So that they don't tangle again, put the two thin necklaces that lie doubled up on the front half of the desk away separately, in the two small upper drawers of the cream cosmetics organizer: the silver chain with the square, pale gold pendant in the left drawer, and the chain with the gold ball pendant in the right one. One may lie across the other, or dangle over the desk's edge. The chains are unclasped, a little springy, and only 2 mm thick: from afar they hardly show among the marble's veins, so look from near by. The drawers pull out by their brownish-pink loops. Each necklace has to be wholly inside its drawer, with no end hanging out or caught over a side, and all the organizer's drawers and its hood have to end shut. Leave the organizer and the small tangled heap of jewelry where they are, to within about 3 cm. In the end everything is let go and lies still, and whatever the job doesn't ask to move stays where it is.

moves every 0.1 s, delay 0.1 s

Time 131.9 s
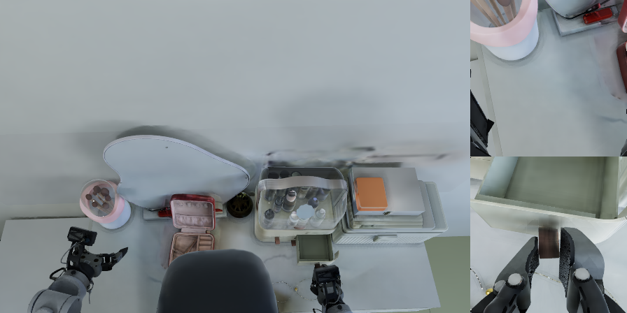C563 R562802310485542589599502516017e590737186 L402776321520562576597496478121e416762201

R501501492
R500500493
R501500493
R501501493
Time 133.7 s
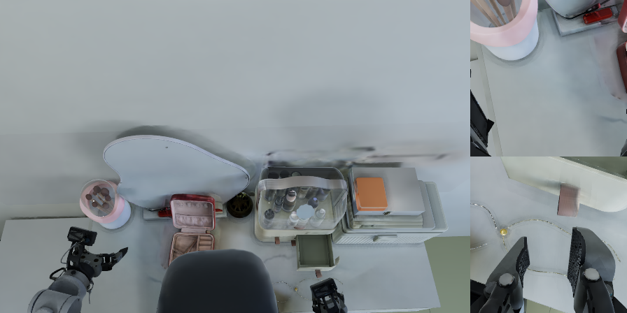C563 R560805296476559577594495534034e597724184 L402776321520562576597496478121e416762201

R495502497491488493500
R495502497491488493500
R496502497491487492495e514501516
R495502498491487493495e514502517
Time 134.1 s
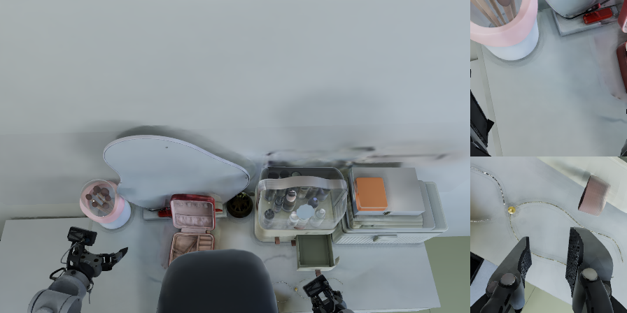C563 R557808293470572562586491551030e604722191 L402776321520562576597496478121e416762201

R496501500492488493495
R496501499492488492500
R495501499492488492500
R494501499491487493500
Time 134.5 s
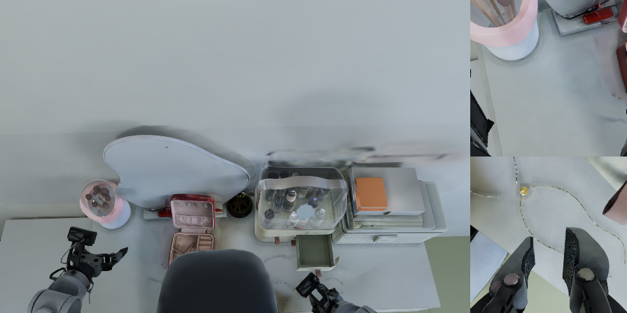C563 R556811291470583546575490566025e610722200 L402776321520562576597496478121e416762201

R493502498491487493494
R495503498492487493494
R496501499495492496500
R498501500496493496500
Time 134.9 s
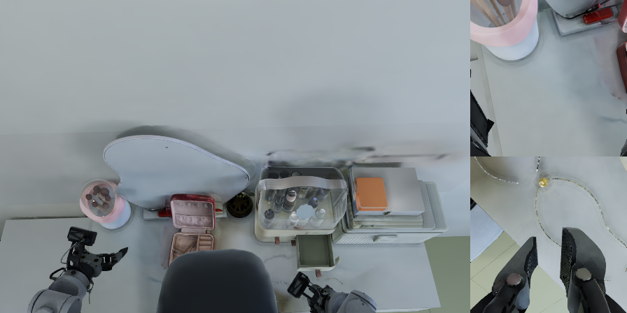C563 R553813288472591530562493578020e617722213 L402776321520562576597496478121e416762201

R497503497493491495500
R498502499494492495500
R499501501495492494495
R498502499494491494495
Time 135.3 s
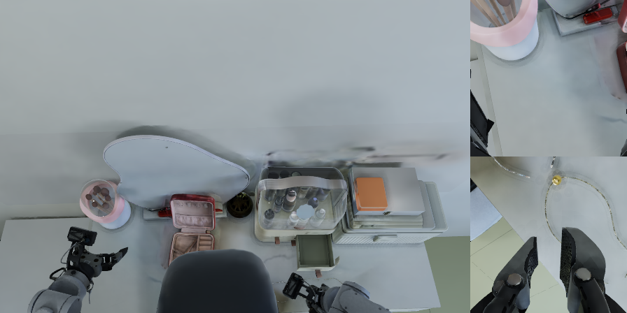C563 R552815286475595519553497585019e620721224 L402776321520562576597496478121e416762201

R500501501495492494500
R499499504499496497500
R497498505
R499499501
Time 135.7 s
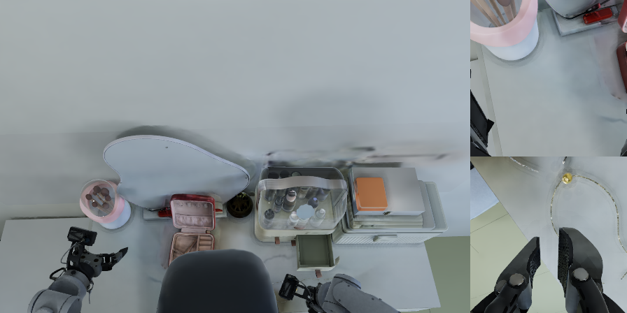C563 R552816285480597512545498589015e620723231 L402776321520562576597496478121e416762201

hold
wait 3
R499501502
R498504503
R497506501
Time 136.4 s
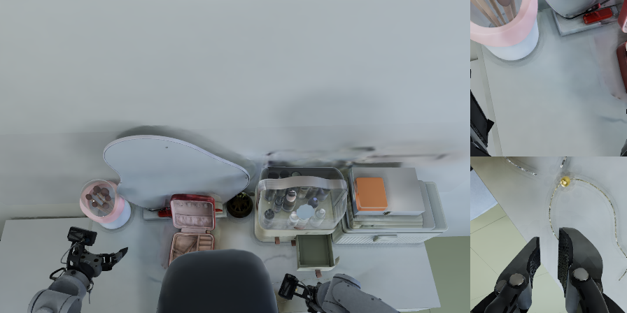C563 R551816286480597513545498589015e620723231 L402776321520562576597496478121e416762201

R497504500
R498504501
R498505501
R497506501
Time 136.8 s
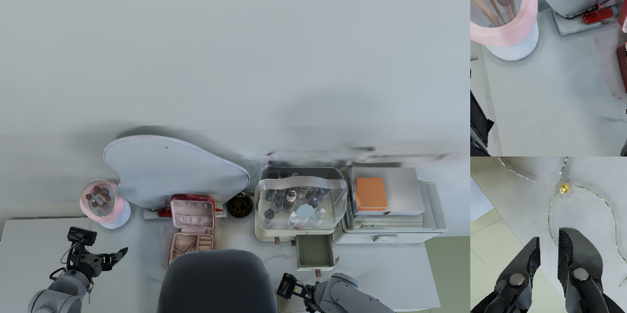C563 R550817287480597513545498589015e619727230 L402776321520562576597496478121e416762201

R498504500
R498504501
R498505501
R497506501
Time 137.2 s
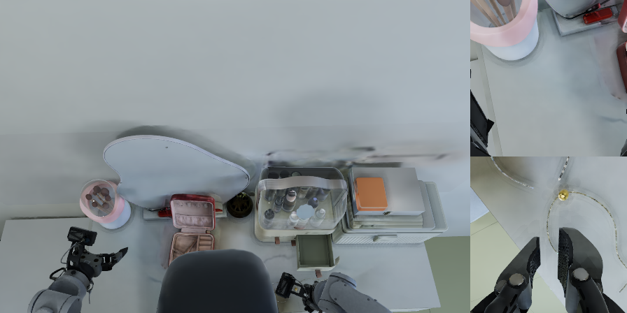C563 R549819287480597513545498589015e617730229 L402776321520562576597496478121e416762201

R498504500
R498505500
R499506500
R499507499
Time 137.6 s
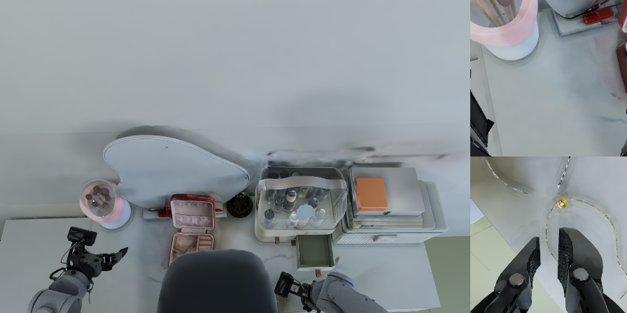C563 R549821288480597513545498589015e616733229 L402776321520562576597496478121e416762201

R499507499
R499507499
R499506499
R499505499
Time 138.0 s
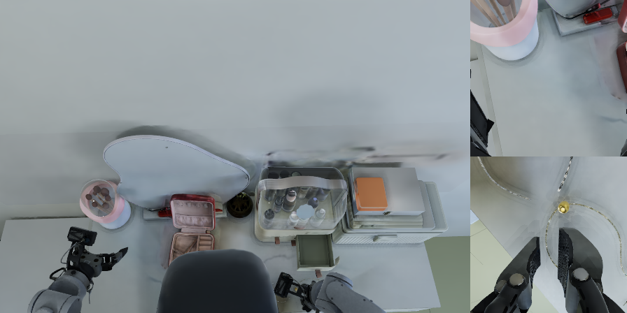C563 R549823288480597513545498589015e615735228 L402776321520562576597496478121e416762201

R499504499
R499504499
R499505499
R500506498
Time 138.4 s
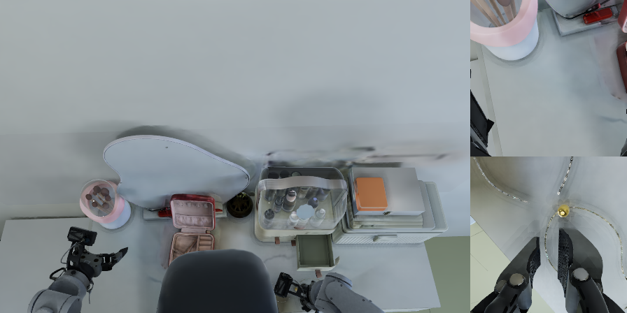C563 R548824288480597513545497589015e615736228 L402776321520562576597496478121e416762201

R500500500500500500500
R500500500
R500502499
hold
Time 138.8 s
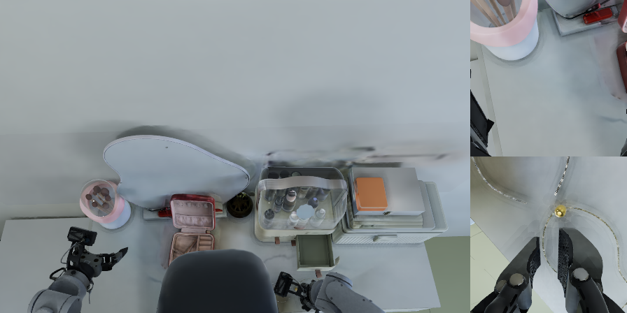C563 R548824289480597514545497589015e615736228 L402776321520562576597496478121e416762201

hold
R500502499
R500502499
hold
hold
hold
hold
R500501500
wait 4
R500502499500500500486
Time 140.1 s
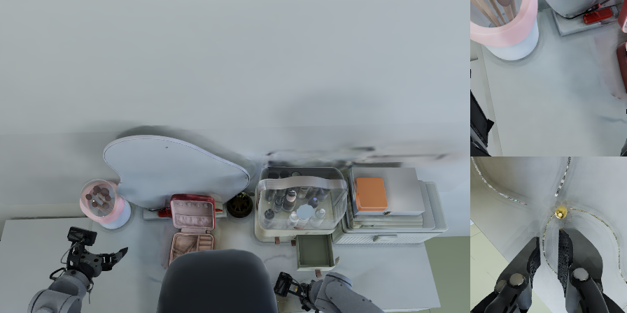C563 R548824289480597513545497589015e615736228 L402776321520562576597496478121e416762201

R500502499500500500486
R501502500500501500495
hold
R500499500
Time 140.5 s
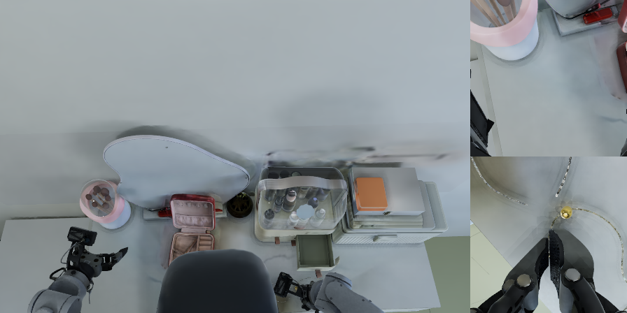C563 R548824289480597513545497589000e615736228 L402776321520562576597496478121e416762201

R500497500
R506486500500498500500
R512475501500497500500
R515471503500496499500
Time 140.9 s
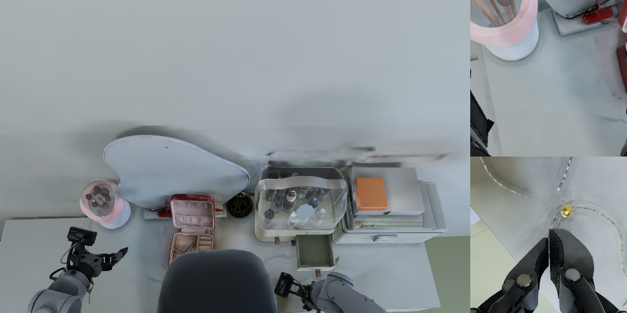C563 R549821288479597512544498590000e616732229 L402776321520562576597496478121e416762201

R515472502500496499500
R510483502500497499500
R506495500500498498500
hold
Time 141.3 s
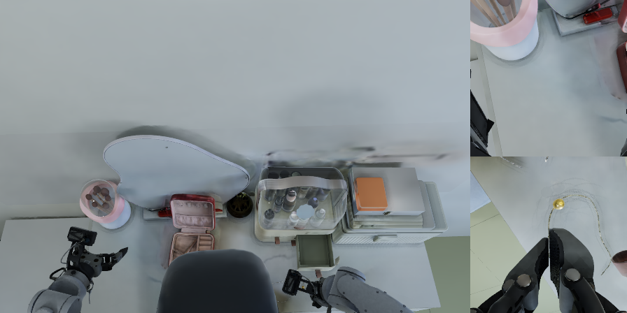C563 R554813289479597511541498591000e621719234 L402776321520562576597496478121e416762201

hold
hold
hold
hold
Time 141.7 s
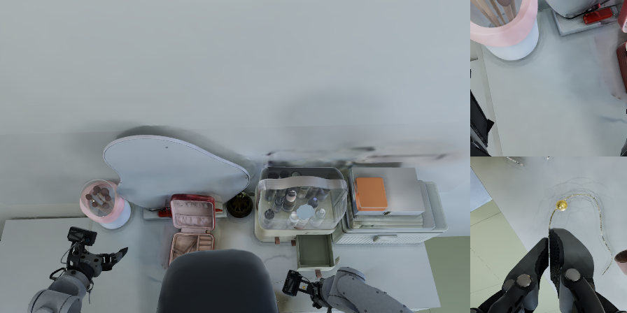C563 R554813289479597511541498591000e621719234 L402776321520562576597496478121e416762201

hold
hold
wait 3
R501490501503499504500
R502479503506498507500
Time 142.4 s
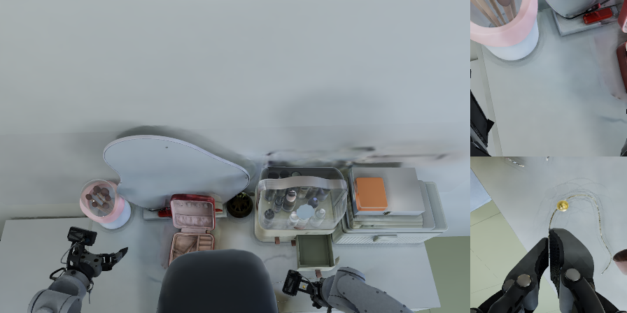C563 R554812289478597512540497592000e621719231 L402776321520562576597496478121e416762201

R505465500506499509500
R506456498505500509500e480514441
R507452503507502509500
R507451506508501509500
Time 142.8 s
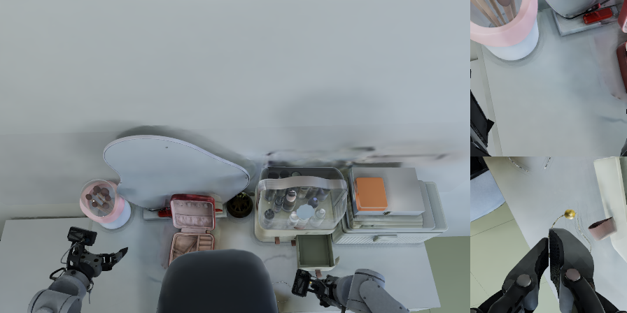C563 R554795290465592519537495593000e616723213 L402776321520562576597496478121e416762201

R508451506507500508500
R508451506507500508500
R509451506508500507500e493490482
R509451506508501507500e494489485
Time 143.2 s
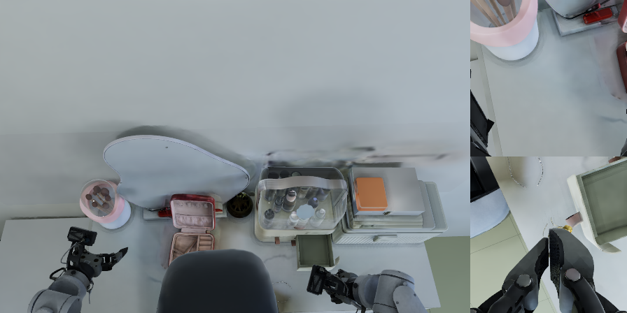C563 R556774292452584527537491593000e611724202 L402776321520562576597496478121e416762201

R508451509508501507500
R508452513508501506500
R508460519506500504500
R507468523505500503500e511505522
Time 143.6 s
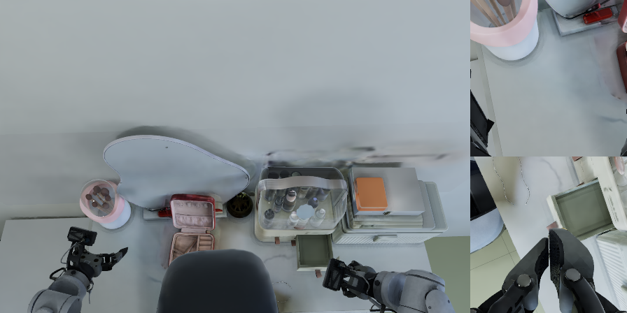C563 R557753296443574536538485591000e611721200 L402776321520562576597496478121e416762201

R505478528505500503500e511512527
R503484532505500503500
R501489532504499503500
R500490532504499503500e510504529
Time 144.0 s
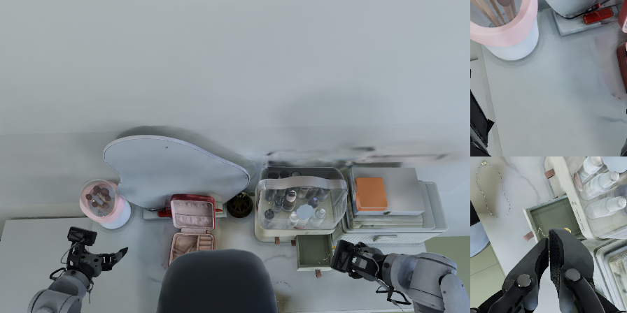C563 R559744307440569540539481590000e615722210 L402776321520562576597496478121e416762201

R500493527502500502500e508503526
R501494523
R500504516500498496500
R499513512500496492500
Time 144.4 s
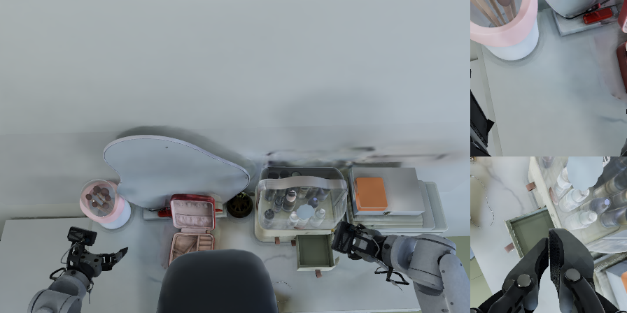C563 R559742318439567542539479590000e619721220 L402776321520562576597496478121e416762201

R497523505499494490500
R496529501498493489500
R494531499498493488500
R494531498498493487500
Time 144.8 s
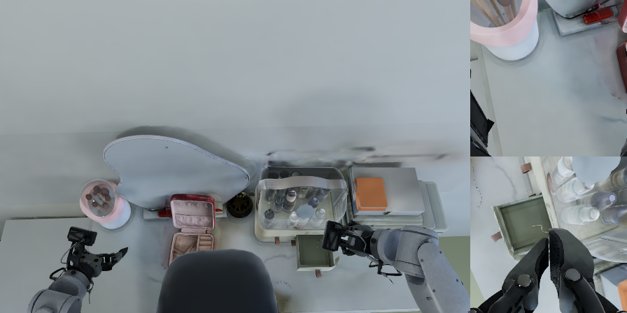C563 R558751320447576538529474592000e621718226 L402776321520562576597496478121e416762201

R494531498498493489500
R495532498498494490500
R497532497498495491500
R498531497498495492500
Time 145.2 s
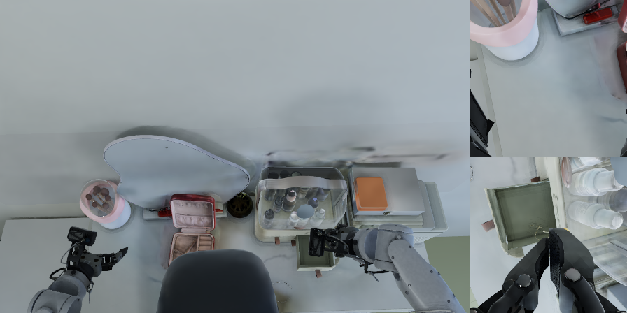C563 R557764320457584533517472594000e622714232 L402776321520562576597496478121e416762201

R500530497498496492500
R502531498498496492500
R503531498498497494500
R504531497498498496500
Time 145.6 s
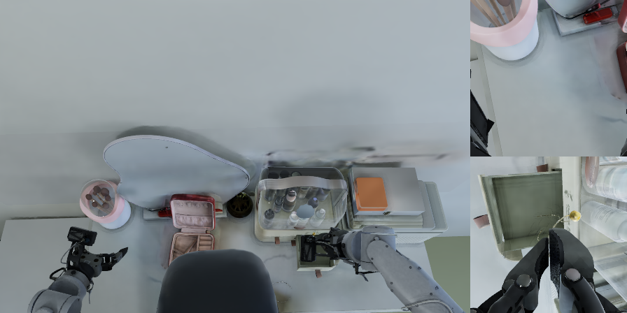C563 R557777320465589530508471595000e623710237 L402776321520562576597496478121e416762201

R504532497498498497500
R503532497498499497500
R502532497498499497500
R502529497498499498500
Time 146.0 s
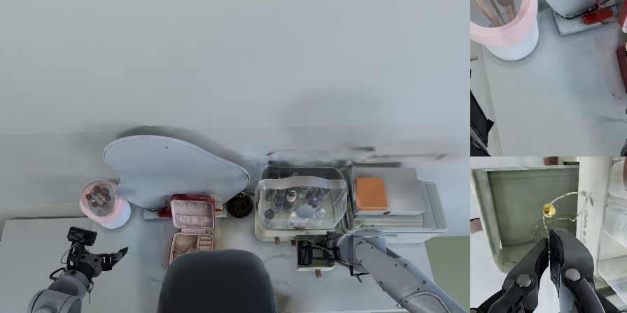C563 R558789320468590529505471596000e623707242 L402776321520562576597496478121e416762201

R502520496
R502517497499499498500
R501516499
R501516497
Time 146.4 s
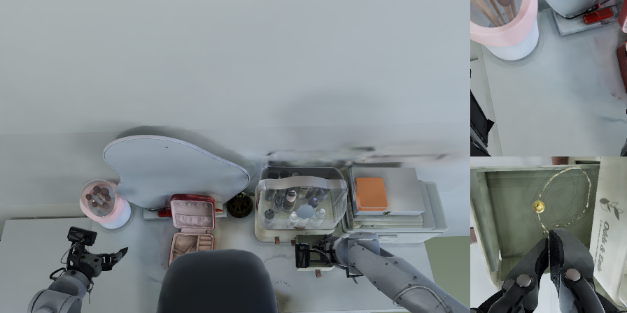C563 R558797320469591528503471596000e622705247 L402776321520562576597496478121e416762201

R502513498
R502511498499500498500
R502509498
R502508498
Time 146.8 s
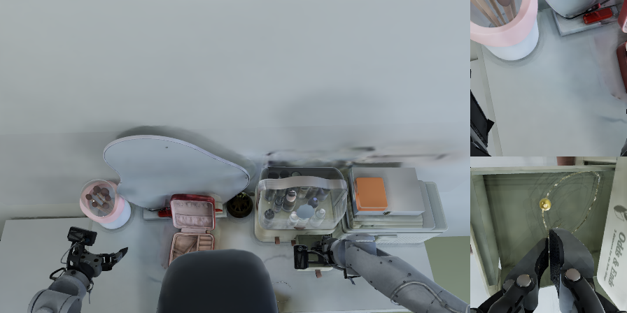C563 R558801319470591528503472596000e622704250 L402776321520562576597496478121e416762201

R502508499
R501508499
R502508498
R502505498
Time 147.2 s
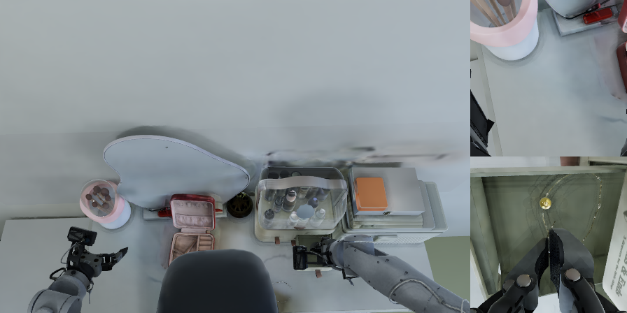C563 R558803319470591528503472596000e621704252 L402776321520562576597496478121e416762201

R502503498
R501502499
R501502499
R501501499
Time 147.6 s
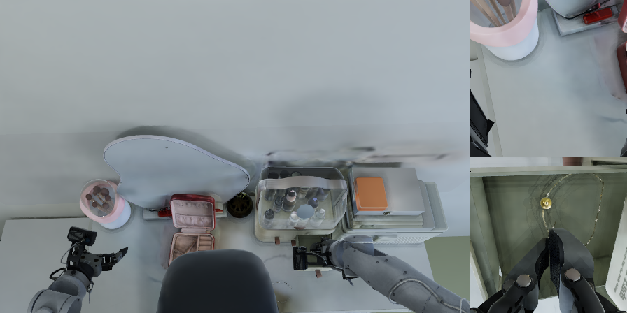C563 R558804319471591528503472596000e621704252 L402776321520562576597496478121e416762201

R502501499
R502501499
hold
hold
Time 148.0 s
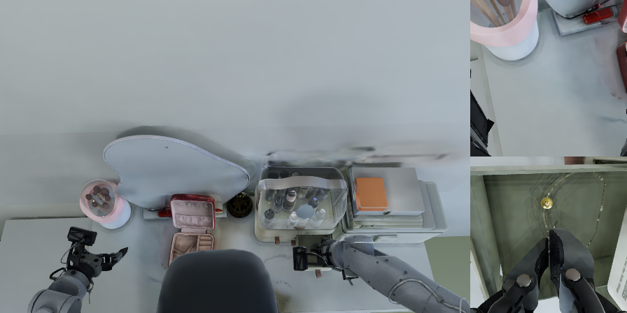C563 R558804319471592527503472596000e621704252 L402776321520562576597496478121e416762201

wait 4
R500500500500500500518
R500500500500500500518
R500500500500500500513
hold
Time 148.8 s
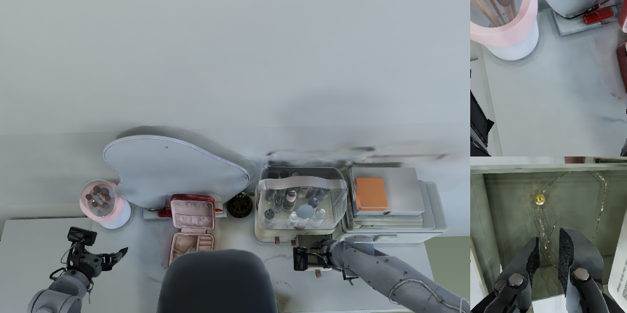C563 R558804319471592527503472596017e621704252 L402776321520562576597496478121e416762201

hold
hold
hold
R502483496508500500500
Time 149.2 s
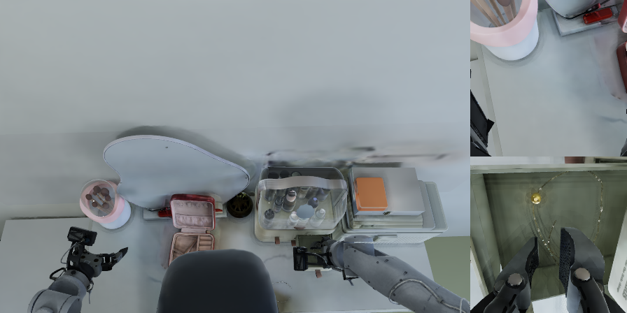C563 R558804319471592527503472596018e621705249 L402776321520562576597496478121e416762201

R504467493515500500500
R503470486517501504500
R506479483518500506500
R507492475516500507491
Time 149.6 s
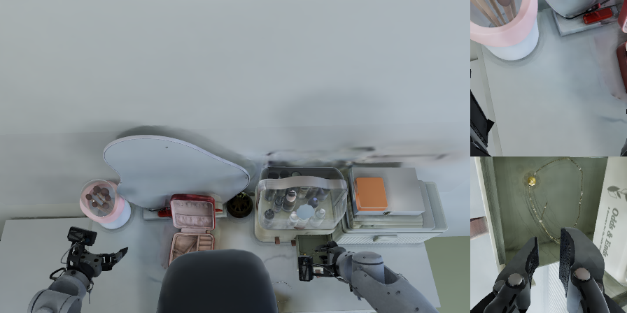C563 R560795315469584545499453588018e621713227 L402776321520562576597496478121e416762201

R510499472515500507491
R511503470515499507492
R512504472514499505500
R510506480507500503500e477500467
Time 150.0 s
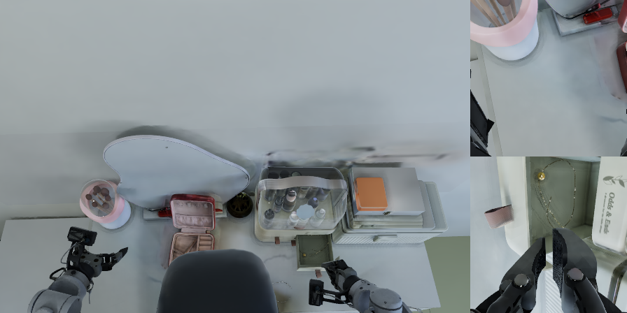C563 R563793306459567562502432573004e611718199 L402776321520562576597496478121e416762201

R505511489501501502496e486510484
R502512498
R500512499
R500510499501499500500
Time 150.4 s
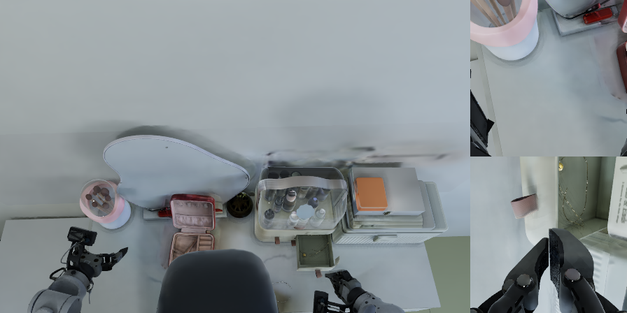C563 R565797302458564565504430571000e606719192 L402776321520562576597496478121e416762201

R499508500e496508499
R499507500e495509498
R500505500
R500505500
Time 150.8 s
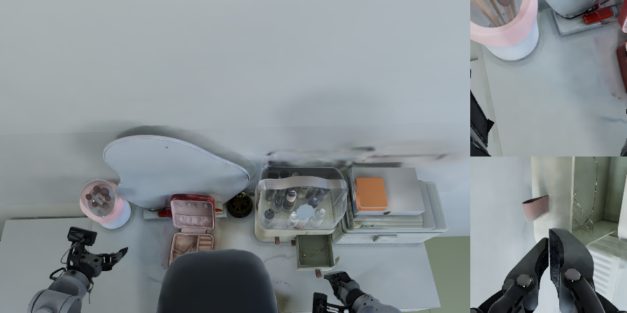C563 R565801301458563565503429571000e606721192 L402776321520562576597496478121e416762201

R500506500
R500505500501500501500
R500502500
hold
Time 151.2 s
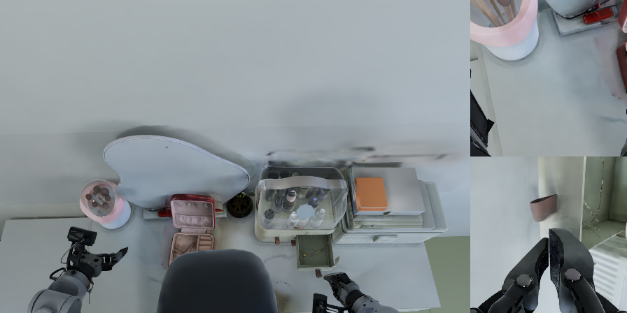C563 R566803301458563565504429570000e606722193 L402776321520562576597496478121e416762201

hold
hold
R499499515
R499499529
R499498537
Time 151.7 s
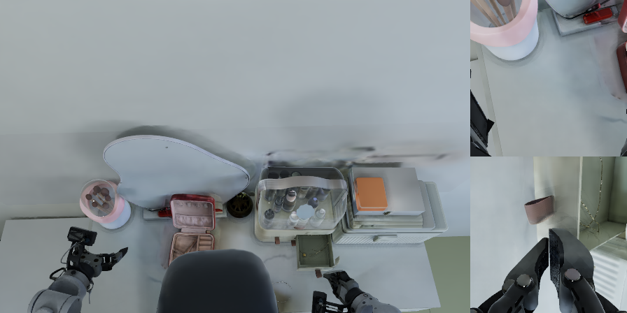C563 R565803304457563565504429571000e607724195 L402776321520562576597496478121e416762201

R499498538502499499500
R499498536
R499498531
R499498524
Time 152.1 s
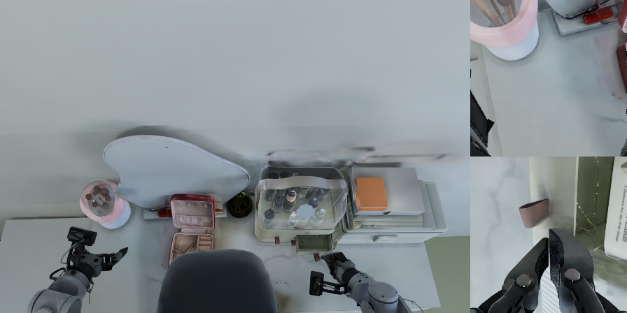C563 R565803318457562566503428570000e611730207 L402776321520562576597496478121e416762201

R499498520
R500499516
R500499514
R500499511
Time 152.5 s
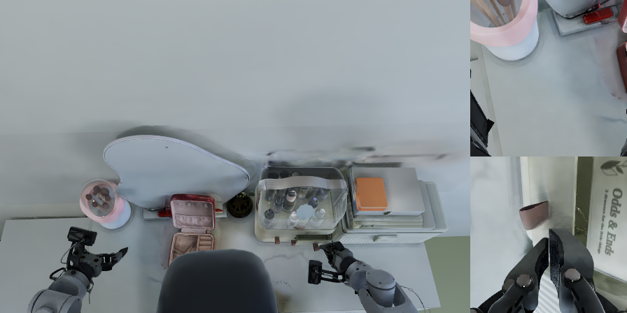C563 R565803325457562566503428569000e613732214 L402776321520562576597496478121e416762201

R500499509
R500500507
R501500505
R501500505
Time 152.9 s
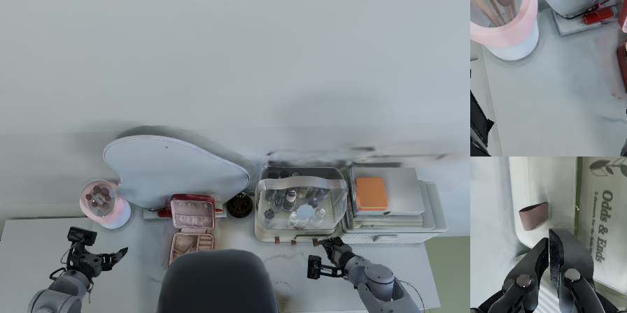C563 R564803329457562566503428569000e614733217 L402776321520562576597496478121e416762201

R500500506
R500499506
R500499504
R501499503
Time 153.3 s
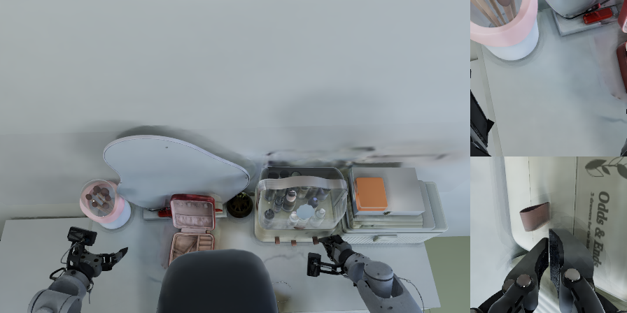C563 R564803330457562566503428570000e614734219 L402776321520562576597496478121e416762201

R501499502
hold
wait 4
R502496486
R504493471
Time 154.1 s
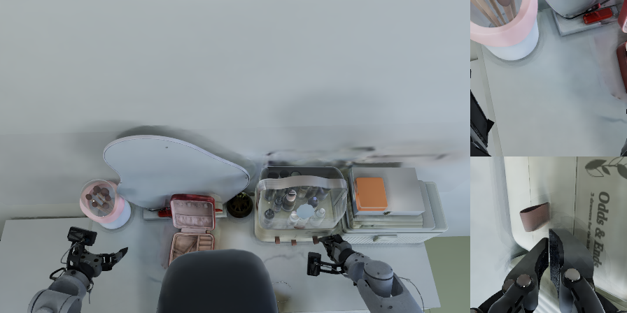C563 R565803330458562566503428569000e614734218 L402776321520562576597496478121e416762201

R502498469
R493502480498505506500
R485501489498510511500
R481502490497512513500
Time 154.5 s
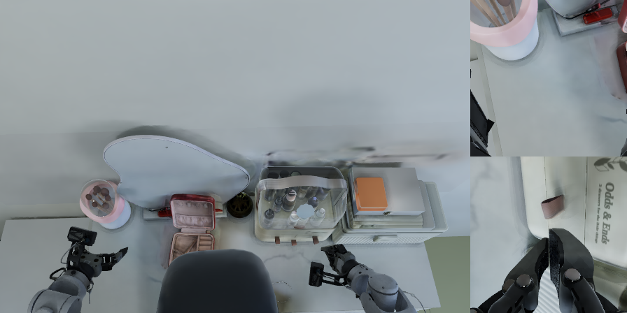C563 R564801322458560568510429569000e611732209 L402776321520562576597496478121e416762201

R481501491498512514500
R481501492498512514500
R481502491497512513500
R480501492498512513500
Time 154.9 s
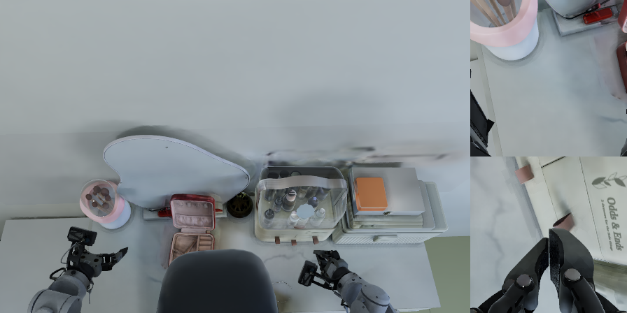C563 R558800320460555573535435568000e605738202 L402776321520562576597496478121e416762201

R480501492498512514500
R480501493498512514500
R481501494498512514500
R480501495498512514514
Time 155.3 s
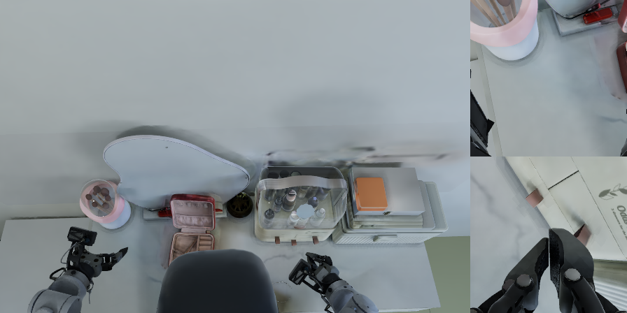C563 R551800318464550579558446561000e596743196 L402776321520562576597496478121e416762201

R480500496498512514507
R480500497498512514507
R481500498498512514500
R480500499498511514510e478510493
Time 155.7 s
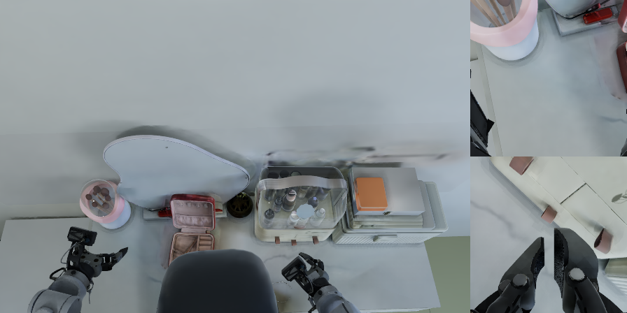C563 R545799318469546583577460550009e586748192 L402776321520562576597496478121e416762201

R480500499498511513508e477509494
R480500500497512513512
R480500501498512514508
R486499501499507509500
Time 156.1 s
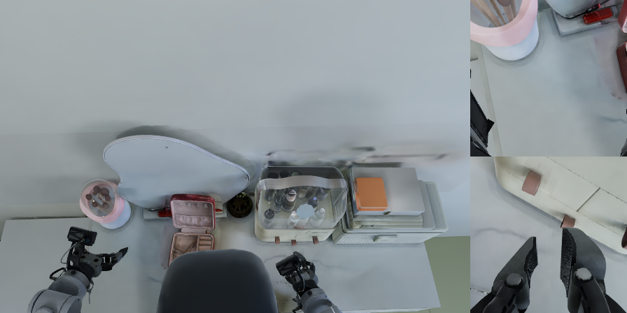C563 R539799319476544587590477537022e577752189 L402776321520562576597496478121e416762201

R488500500499506508508
R489500500499507509507
R487501500499507509500
R492501500499504505500
